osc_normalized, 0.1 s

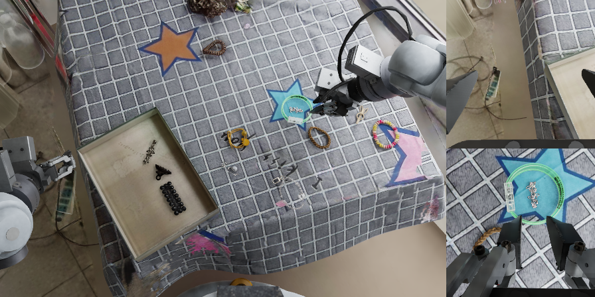R 541 -162 55, 15 42 -90, 96 -29 2, 26. L 378 415 133, 63 14 -77, 23 -97 0, 98. Camera 107 43 966, 34 1 -94, 3 -100 0

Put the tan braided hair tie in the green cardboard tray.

[-0.052, -0.057, -0.036, 0.023, 0.002, -0.076, 0.47, 0.000, 0.000, 0.000, 0.000, 0.000, 0.000, -0.99]
